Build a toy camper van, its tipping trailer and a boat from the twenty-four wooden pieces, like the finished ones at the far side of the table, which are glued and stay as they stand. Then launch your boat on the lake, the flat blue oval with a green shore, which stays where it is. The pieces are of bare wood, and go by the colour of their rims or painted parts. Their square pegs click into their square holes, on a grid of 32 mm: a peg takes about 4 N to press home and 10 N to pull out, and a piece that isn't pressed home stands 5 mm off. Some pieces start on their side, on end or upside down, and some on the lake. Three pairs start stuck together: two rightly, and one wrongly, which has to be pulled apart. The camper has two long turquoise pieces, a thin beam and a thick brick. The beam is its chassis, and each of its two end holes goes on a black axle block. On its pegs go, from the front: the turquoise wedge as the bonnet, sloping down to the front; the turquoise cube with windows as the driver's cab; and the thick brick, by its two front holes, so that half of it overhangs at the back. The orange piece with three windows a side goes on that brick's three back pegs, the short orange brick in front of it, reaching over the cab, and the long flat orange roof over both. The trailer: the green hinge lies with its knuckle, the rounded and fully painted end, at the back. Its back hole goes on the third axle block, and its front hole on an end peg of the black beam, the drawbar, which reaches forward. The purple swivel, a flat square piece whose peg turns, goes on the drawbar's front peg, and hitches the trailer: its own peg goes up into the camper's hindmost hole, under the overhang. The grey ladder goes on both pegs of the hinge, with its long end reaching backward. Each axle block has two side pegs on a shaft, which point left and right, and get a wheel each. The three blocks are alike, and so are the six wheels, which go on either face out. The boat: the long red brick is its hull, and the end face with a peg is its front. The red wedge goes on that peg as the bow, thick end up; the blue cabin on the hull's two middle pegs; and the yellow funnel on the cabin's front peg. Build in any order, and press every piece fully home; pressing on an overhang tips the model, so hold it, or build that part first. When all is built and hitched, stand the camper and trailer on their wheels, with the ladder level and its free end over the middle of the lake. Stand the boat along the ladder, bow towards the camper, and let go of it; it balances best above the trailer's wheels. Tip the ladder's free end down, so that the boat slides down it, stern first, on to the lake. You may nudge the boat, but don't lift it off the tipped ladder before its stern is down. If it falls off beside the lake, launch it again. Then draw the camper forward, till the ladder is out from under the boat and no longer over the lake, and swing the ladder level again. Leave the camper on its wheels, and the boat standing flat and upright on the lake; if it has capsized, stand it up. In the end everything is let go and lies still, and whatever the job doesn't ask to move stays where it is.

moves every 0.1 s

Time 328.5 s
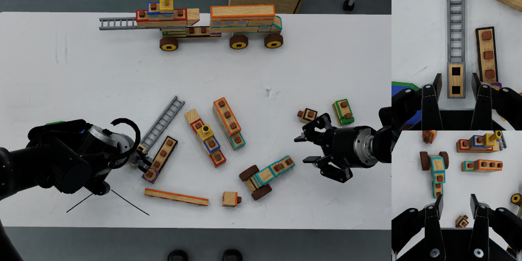C575 R558706292458589517459465584046e585595248 L465741297514597521418499558046e424630261

L502520504
L504520501
L503516500
L503511501
L502508500
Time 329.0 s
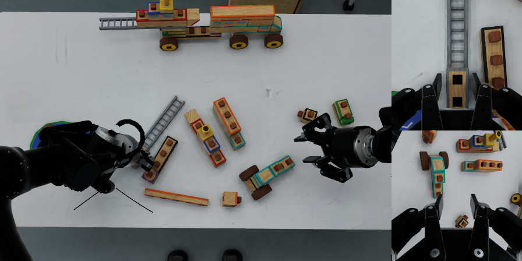C575 R558706292458589517459465584046e585595248 L465748299514597521418499558046e427635263

L502504500499500500460
L501502499499500500460
L501500499500500500467
L501500499500500500469
L501500499500500499469
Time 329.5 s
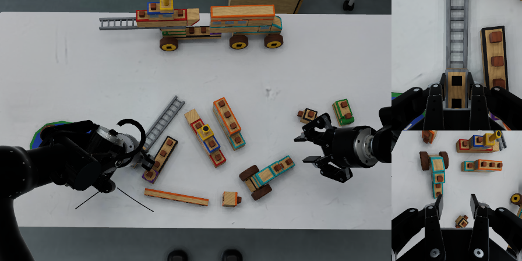C575 R558706292458589517459465584046e585595248 L466748299514597521418500557031e427635263

L501500499500501499469
L501486499
L501471499
L507463500508504496490
L512464497514507493490e473481484
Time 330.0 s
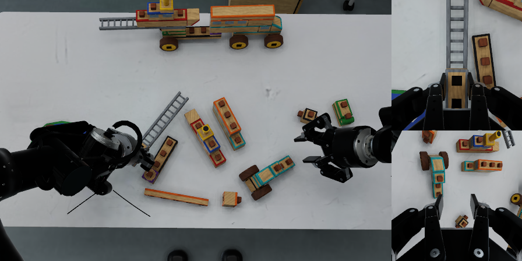C575 R558706292458589517459465584046e585595248 L468738298519594527421498561031e423629260

L513471492514507492490e473489484
L514475493514507491490
L514478491513508491490
L513480491513508492490
L512481492514508492490
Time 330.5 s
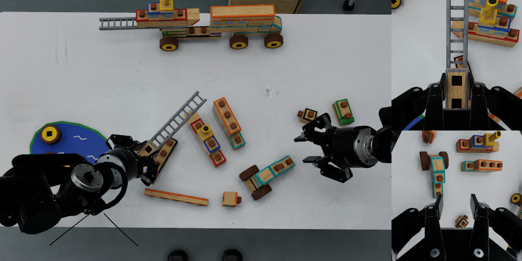C575 R558706292458589517459465584046e585595248 L475726295538580546430492571031e413626254

L512483490514508492490
L512484489513507492490
L513484489512507492490
L513483490513507492490
L512483491513507492490
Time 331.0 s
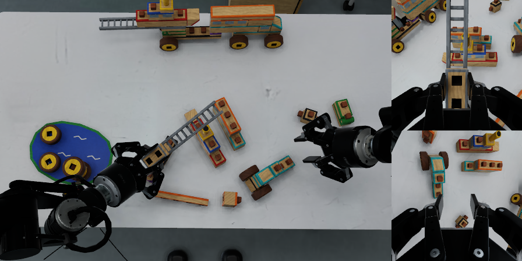C575 R558706292458589517459465584046e585595248 L483716291556559558439481577031e407630250

L512484490513508492490
L512484490513508492490e487518490
L512485490512507492490e485521488
L511484491513506492490
L511484492513507492490
